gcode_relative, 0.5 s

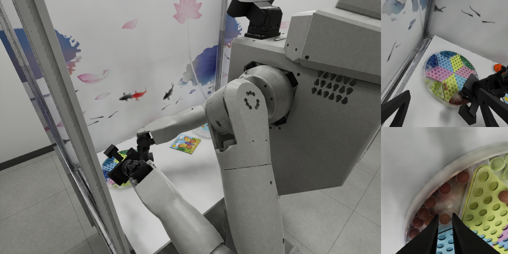R 495 269 20, 6 13 -99, 42 89 14, 18. L 386 403 230, 89 4 -46, 21 -92 34, 89. Camera -262 582 830, 63 -54 -56, -65 -76 0

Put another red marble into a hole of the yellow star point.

T1 G91 G1 X2.9 Y-2.1 Z0.7 A-0.3 B0.1 C-1.1 S9.5
T2 G91 G1 X0.0 Y0.0 Z0.0 A0.0 B0.0 C0.0 S89.8
